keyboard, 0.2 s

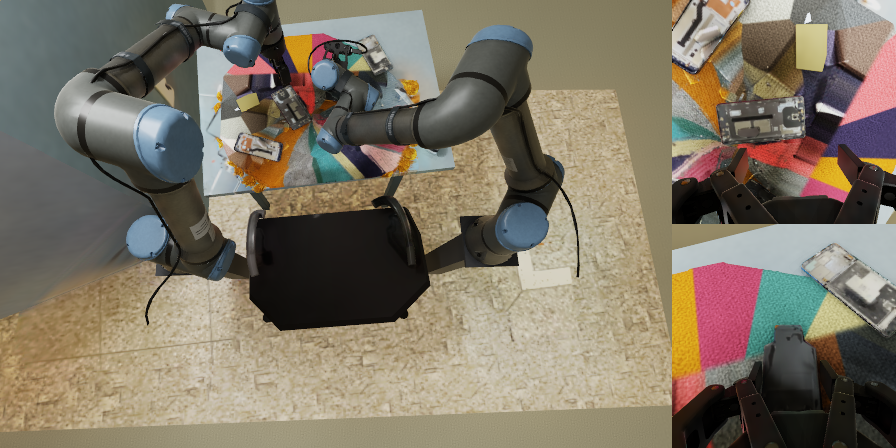R 2 1102 763, 14 82 56, 97 0 -23, 61. L -186 988 696, 0 100 0, -47 0 89, 87. Camera 1118, -1 98 22, 100 1 0

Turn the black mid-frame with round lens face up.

R> r6 z18 L> a5 f1 s4
